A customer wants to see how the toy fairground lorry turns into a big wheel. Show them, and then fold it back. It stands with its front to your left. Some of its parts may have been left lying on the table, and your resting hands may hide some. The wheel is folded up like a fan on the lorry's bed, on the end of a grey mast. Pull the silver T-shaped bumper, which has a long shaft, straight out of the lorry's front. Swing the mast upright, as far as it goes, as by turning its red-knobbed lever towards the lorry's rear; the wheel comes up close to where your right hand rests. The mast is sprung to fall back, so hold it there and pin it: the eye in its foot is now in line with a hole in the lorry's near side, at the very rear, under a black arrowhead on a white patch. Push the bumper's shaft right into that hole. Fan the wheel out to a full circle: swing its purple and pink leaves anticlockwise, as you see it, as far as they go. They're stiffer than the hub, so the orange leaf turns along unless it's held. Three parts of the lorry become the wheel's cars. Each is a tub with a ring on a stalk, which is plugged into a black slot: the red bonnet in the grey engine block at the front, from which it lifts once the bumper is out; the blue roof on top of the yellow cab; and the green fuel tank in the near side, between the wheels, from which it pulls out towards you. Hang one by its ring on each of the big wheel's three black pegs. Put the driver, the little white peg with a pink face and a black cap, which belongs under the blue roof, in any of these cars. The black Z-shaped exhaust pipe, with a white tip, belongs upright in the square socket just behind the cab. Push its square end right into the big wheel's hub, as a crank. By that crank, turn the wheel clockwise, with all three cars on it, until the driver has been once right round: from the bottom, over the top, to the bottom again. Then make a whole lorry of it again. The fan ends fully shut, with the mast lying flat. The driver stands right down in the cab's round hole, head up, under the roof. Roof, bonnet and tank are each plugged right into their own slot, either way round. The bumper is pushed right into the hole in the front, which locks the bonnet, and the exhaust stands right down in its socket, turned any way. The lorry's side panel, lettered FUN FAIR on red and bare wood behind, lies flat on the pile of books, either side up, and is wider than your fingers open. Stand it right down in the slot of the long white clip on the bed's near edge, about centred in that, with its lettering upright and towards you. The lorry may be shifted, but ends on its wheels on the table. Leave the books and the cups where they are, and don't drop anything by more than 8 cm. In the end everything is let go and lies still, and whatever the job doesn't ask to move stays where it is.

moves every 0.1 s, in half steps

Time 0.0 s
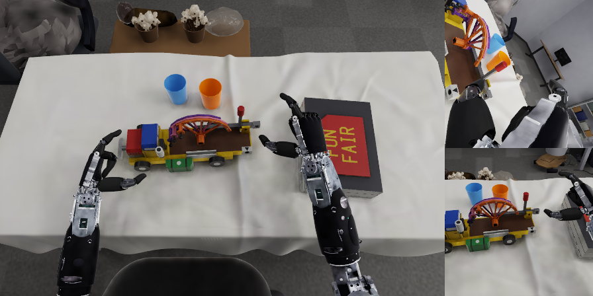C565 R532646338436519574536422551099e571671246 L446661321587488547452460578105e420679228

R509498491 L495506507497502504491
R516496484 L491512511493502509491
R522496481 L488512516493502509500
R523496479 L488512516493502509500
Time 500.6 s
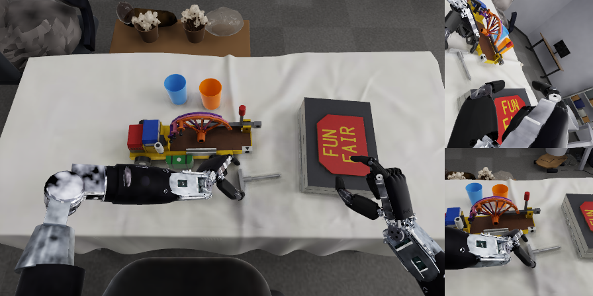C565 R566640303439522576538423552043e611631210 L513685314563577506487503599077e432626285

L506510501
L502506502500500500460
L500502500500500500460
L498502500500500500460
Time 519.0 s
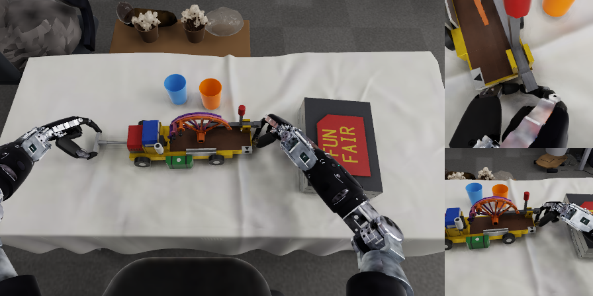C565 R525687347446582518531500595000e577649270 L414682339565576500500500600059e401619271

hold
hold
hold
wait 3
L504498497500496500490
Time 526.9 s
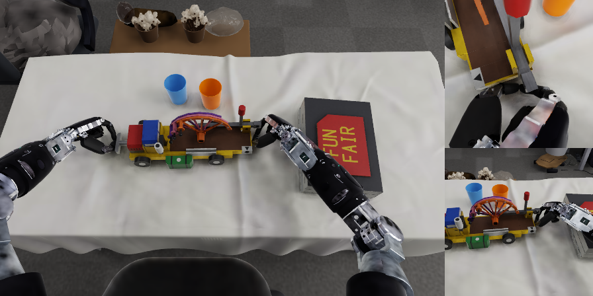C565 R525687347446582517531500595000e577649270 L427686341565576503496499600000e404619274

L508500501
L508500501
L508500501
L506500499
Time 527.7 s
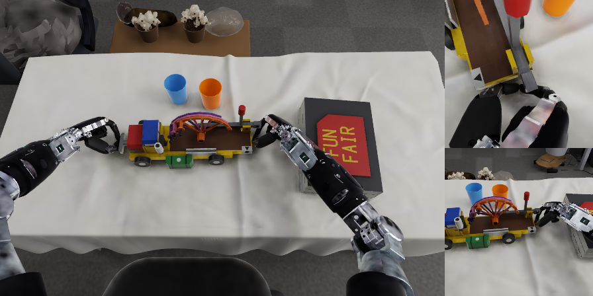C565 R525687347446582517531500595000e577649270 L429686341564577503496499600000e405618274

L512498500
L510498501
L510500501
L510500501
L510498499
L510498499
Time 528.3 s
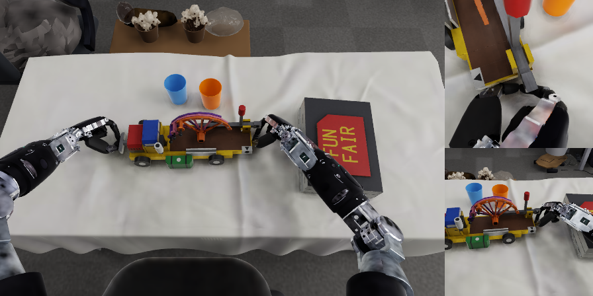C565 R525687347446582517531500595000e577649270 L430686341564577504495499600000e405618274

L510500499
L510500499
L510500499
L510500499
L510498499
L510500499
L510500499
L510500499
R510496501 L498498498
R520490501 L488498498
R531488502 L478500499
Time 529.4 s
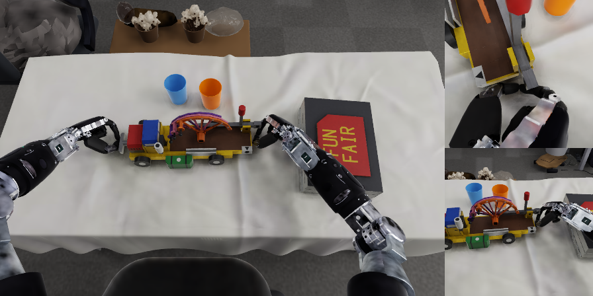C565 R526686347445582516530501595000e578649270 L429685341565576503497499600000e405618274

R529490504 L478502499
R520484501501502494514 L476498499501498496514
R516476498500500488506 L472494500501498494507
R516474496502500486500 L466494501503498494500
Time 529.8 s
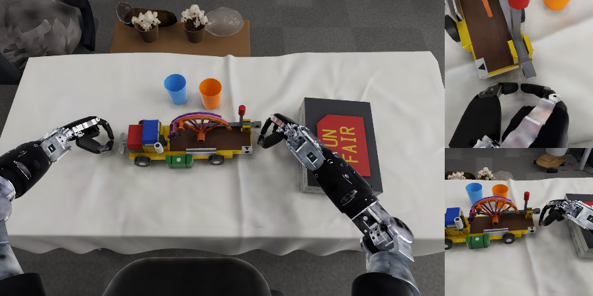C565 R529684346449585516530500595004e581647270 L424684341567574504497498600004e403619273

R516472496502500486500 L467494498503498494500
R514474496502498488500 L469496498501498496500
R516472498505498489505 L471492498503498494509
R520472495504498487505 L471492496505498491509
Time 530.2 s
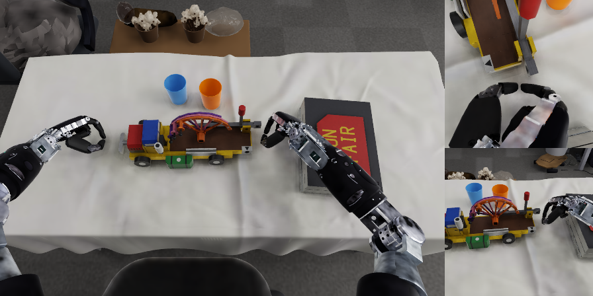C565 R531679344456589515528497596004e584644270 L419683341571570506496496600005e402621272

R522472497504498487500 L467492492505498491505
R520470497504498487500 L467492492505498491500
R520470497502498488500 L469492494505498491500
R520470497503496490500 L469492494505498491500
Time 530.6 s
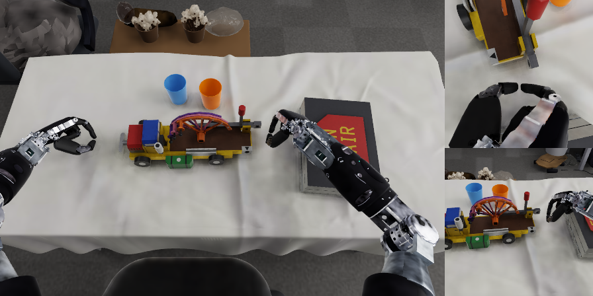C565 R534675342463592515524494597004e588640269 L413681340576564509495493600006e400622270

R518474498505498489500 L471492494505498491500
R520474497505498491500 L475494491505498493511
R524474499505496491500 L478494489505498493511
R528472500507496491500 L478492489505498491506
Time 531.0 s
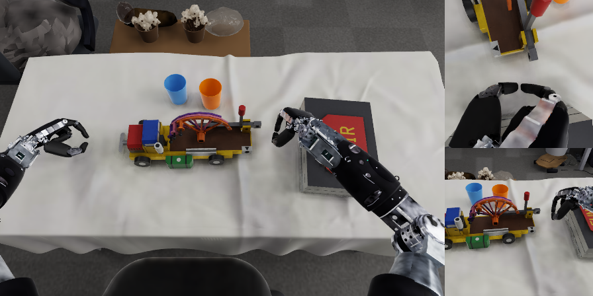C565 R537671341468593516521491597004e591636269 L409679338580559512494489599013e398623268

R526472499507498491500 L480494489505500491500
R526474499505498491500 L478494489505500493500
R526474499505496491500 L478494487505498493500
R526472499505496491500 L478492487505498491500
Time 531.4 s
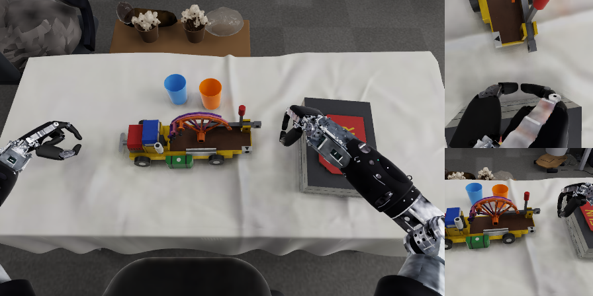C565 R541666340473595517517487598004e594632267 L405677336583554514493486599013e396624266

R522476499505498493500 L483496490503498494500
R524478501505498495506 L485496490503500496510
R528480500505496493506 L484494486505500493510e485510480
R530480500507496493500 L482492484505498491507e483510476
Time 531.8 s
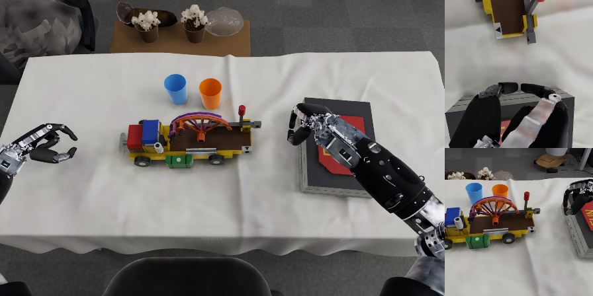C565 R545663339476595519513484598004e597629266 L403676334586549515492483598019e394625263

R530478500507496493500 L481494482505496491500
R530478500507496493500 L485494482505500493500
R532480500505496493500 L486494484505500491500
R532480498505496493500 L484494484505498491500
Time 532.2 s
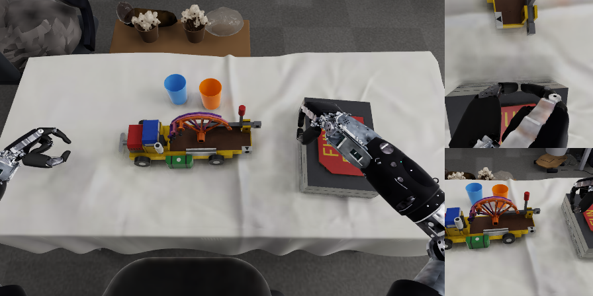C565 R550660338479596521508480598004e599626264 L400674331589542518490480597019e392626260

R526482500505498495500 L486496486505498495500
R526486500505496495505 L490496485505500495510
R532488500505494495505 L492494483505500493510e487508478
R536488499507496495500 L489494481505498491506e484508474
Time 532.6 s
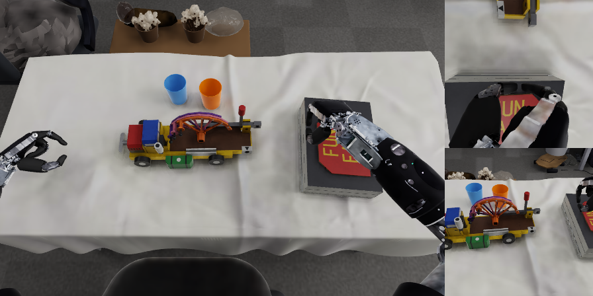C565 R555658338481596523503477597006e602623261 L399673328591537519489476596025e390626257

R536488501507496495500 L487494480505498491500
R534488501507496495500 L491494479505500491500
R536486501507496493500 L491492481505500491500
R536486501507496493500 L491494479505498493500
